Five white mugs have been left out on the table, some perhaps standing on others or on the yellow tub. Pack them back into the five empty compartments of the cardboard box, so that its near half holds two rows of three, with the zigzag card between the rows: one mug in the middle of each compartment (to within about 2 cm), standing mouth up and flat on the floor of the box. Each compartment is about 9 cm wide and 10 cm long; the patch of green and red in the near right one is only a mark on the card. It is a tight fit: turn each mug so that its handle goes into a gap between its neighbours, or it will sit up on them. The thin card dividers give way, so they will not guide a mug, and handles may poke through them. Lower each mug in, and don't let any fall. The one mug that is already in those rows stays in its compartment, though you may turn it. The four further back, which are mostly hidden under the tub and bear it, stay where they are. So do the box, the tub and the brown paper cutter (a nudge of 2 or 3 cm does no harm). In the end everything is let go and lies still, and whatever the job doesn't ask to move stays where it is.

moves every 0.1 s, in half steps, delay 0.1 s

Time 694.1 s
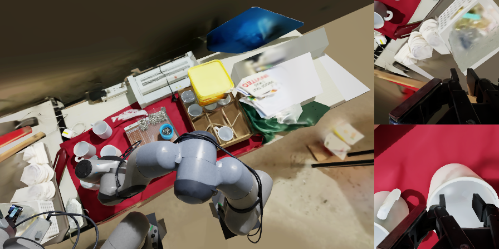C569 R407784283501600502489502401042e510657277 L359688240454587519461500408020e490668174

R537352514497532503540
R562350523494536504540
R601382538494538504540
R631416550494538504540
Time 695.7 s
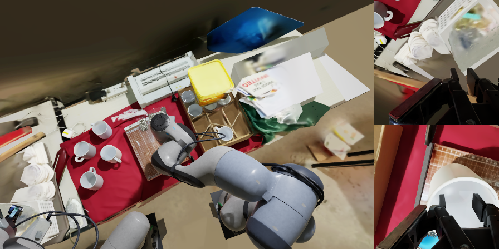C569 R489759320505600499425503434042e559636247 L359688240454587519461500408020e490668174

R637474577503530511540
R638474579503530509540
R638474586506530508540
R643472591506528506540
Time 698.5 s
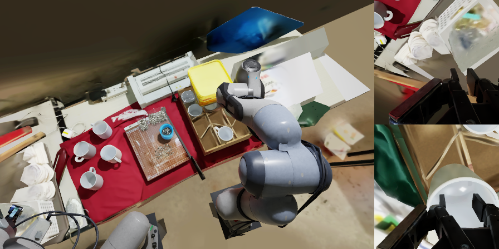C569 R563760375500600500400500494042e561637270 L359688240454587519461500408020e490668174

R499496496502498501540
R499496496500498500540
R499496496500500500540
R499496496500500500540
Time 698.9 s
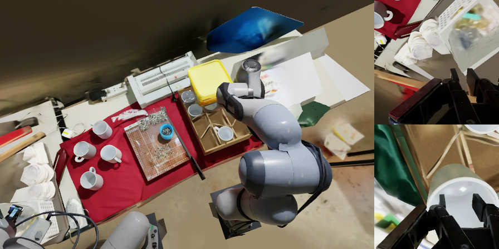C569 R563760375500600500400500493042e561637270 L359688240454587519461500408020e490668174

R499502496500500500540
R499508496500500500540
R499508496500500500540
R499514496500500500540
R499520496500500500540
R499526496500500500540
R499530496499500502540
R501532498499500502540
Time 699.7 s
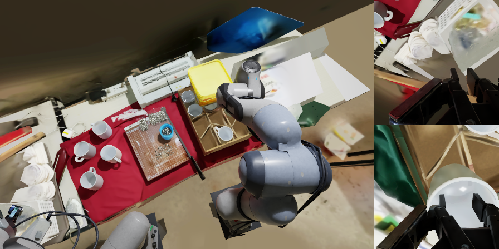C569 R563761374500600500400500493042e561637270 L359688240454587520461500408020e490668174

R501534498500500500540
R503532499500500500540
R503532499500500500540
R502532501500500500540
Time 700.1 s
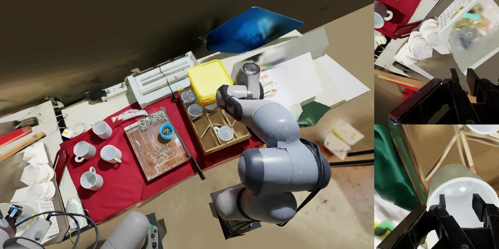C569 R563764374500600500400500493042e561638272 L359688240454587520461500408020e490668174

R504532501500500500540
R504532501500500500540
R504532501498500499540
R504532499498500499540
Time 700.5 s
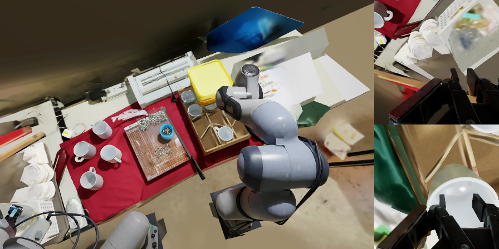C569 R563767375500600500400500493042e561638274 L359688241454587520461500408020e490668174

R504532501498500499540
R506532502500500500540
R504526501500500500540
R504528501500500500540
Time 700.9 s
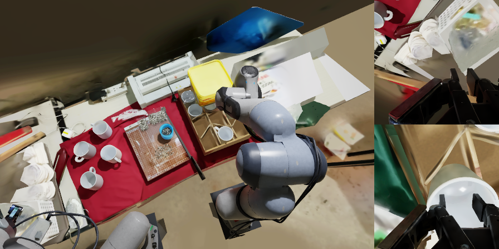C569 R564770375500600500400500493042e560639276 L359688241454587520461500408020e490668174

R504528499500500500540
R504530499500500500540
R504532499500500500540
R504532499500502500540
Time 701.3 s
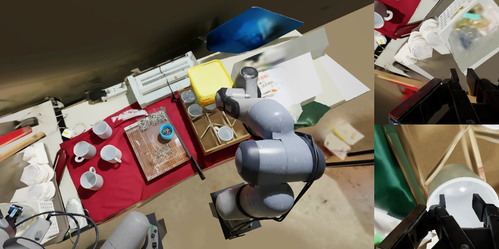C569 R564772375500600500400500493042e560639278 L359688241454587520461500408020e490668174

R504532499498502499540
R504532499498500499540
R504532499500500500540
R504528501500500500540
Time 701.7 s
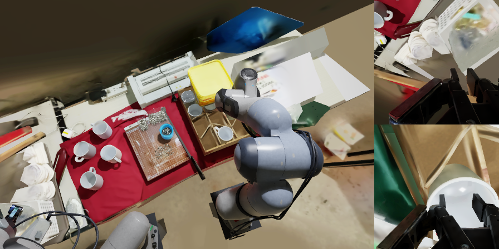C569 R564775376500600500400500493042e560640280 L359688241454587520461500408020e490668174

R504528499500500500540
R503528497500500500540
R503530497500500500540
R501530496498500499540
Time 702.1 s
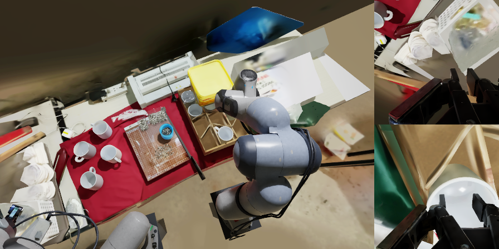C569 R565778376500600501400500493042e559641282 L359688241454587520461500408020e490668174

R501532496498500499540
R501532496500500500540
R501534498500500500540
R503534499500500500540
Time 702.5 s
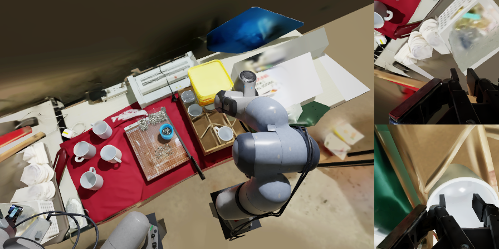C569 R564780376500600500400500494042e559641284 L359688241454587520461500408020e490668174

R503534499500500500540
R504536499500498500540
R504532499501498498540
R506528500501498498540
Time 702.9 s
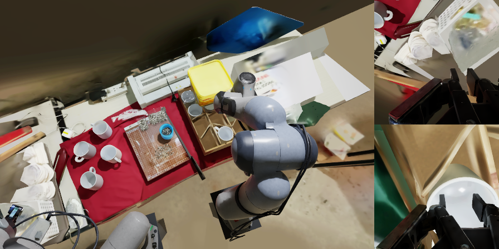C569 R564783376499600500400499494042e559642286 L359688241454587520461500408020e490668174

R506522500501500498540
R506518500501500498478
R508516501500500500478
R509516499500500500478
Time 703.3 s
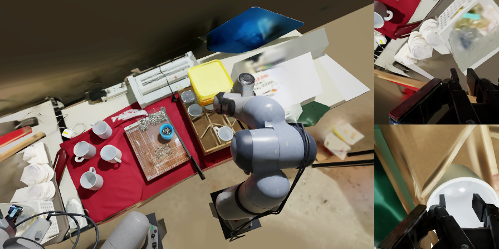C569 R564784376499600500400499493042e558642286 L359688241454587520461500408020e490668174

R507514498
R508512501
R506508500498500499482
R505508497
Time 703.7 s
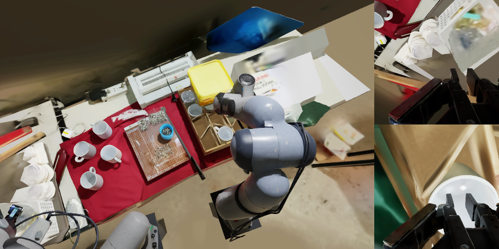C569 R564785376499600501400500494021e558643287 L359688241454587520461500408020e490668174

R503508497
R500500500500500500500
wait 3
R500478500500498500500
R500458500
R496426499500492500500
R491396495500488500500
R470394477498482499500
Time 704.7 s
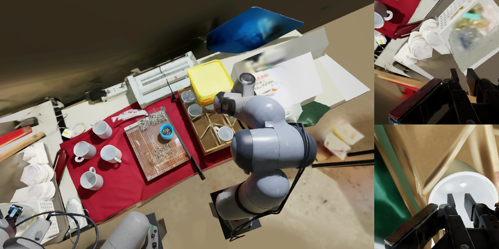C569 R564781377499600501400499491021e559642284 L359688241454587520461500408020e490668174

R450406460499478497500
R408430434497470497500
R373452414497462495500
R348466399497456495500
